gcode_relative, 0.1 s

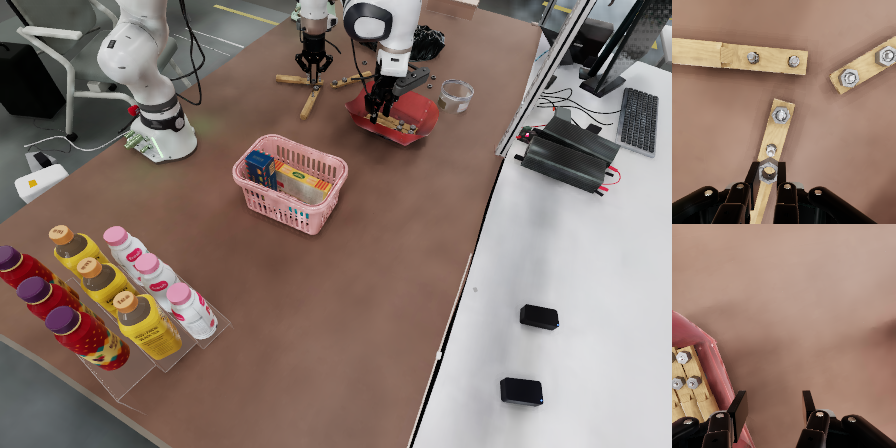R 598 -249 180, -1 0 -100, -37 -93 1, 50. L 268 -54 91, 2 0 -100, 88 47 1, 19. Camera 847 -1137 852, -22 55 -80, 89 45 6

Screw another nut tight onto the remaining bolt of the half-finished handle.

T1 G91 G1 X0.0 Y0.0 Z0.0 A0.0 B0.0 C0.0 S50.4
T2 G91 G1 X-0.6 Y-0.1 Z-6.3 A0.0 B0.0 C0.0 S0.0
